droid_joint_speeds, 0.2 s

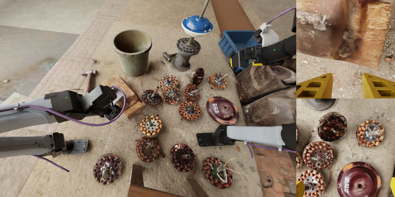R joints -12 78 98 -83 -5 -12, 277 -445 315, 46 -1 -89, 1 -100 1, 93. L joints -63 77 52 -38 -10 -20, 169 133 126, 35 -31 -88, -65 -76 1, 30. Camera -33 -5 617, 45 -5 -89, -5 -100 3

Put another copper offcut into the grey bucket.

[0.00, 0.00, 0.00, 0.00, 0.00, 0.00, 0.00, -0.33, -0.05, -0.39, 0.21, -0.08, -0.30, 0.67]
